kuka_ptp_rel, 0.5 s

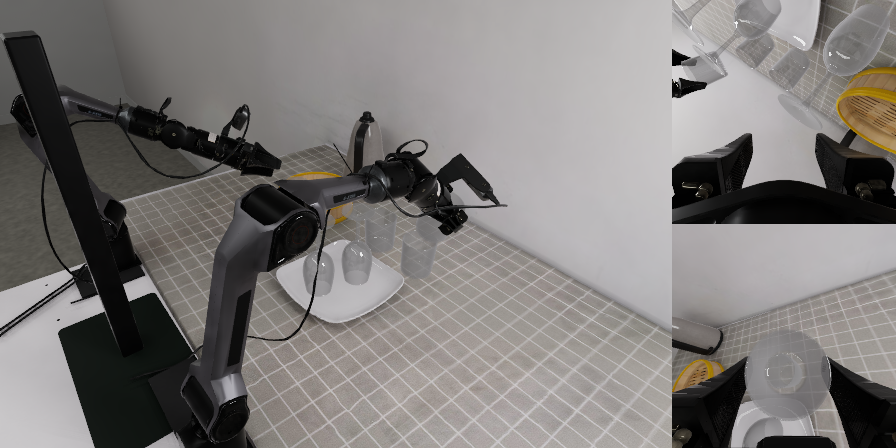R joints 3 107 -94 22 33 3, 541 -227 220, 73 23 -64, -5 -92 -38, 80. L joints -29 71 -43 -19 1 -23, 342 122 234, 80 -43 -42, 10 78 -62, 60. Camera -98 -715 684, 50 67 -54, 80 -60 1

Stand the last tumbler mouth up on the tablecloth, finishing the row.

R: PTP_REL {A1 -0.84, A2 4.43, A3 0.69, A4 -8.10, A5 -1.59, A6 -1.83}
R: GRIP(74.2)
L: PTP_REL {A1 -1.93, A2 -1.00, A3 6.17, A4 -4.62, A5 -8.25, A6 17.21}
L: GRIP(48.0)
